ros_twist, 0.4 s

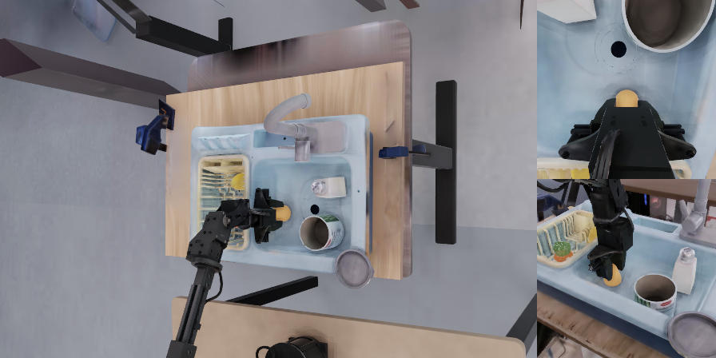R 294 9 60, 1 0 -100, -100 6 -1, 25. Camera 326 -515 820, 4 58 -82, -3 -82 -58

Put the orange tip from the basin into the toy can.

twist: {linear: {x: -0.008, y: -0.012, z: 0.084}, angular: {x: -0.01, y: 0.03, z: 0.32}}
gripper: {position: 0.020}
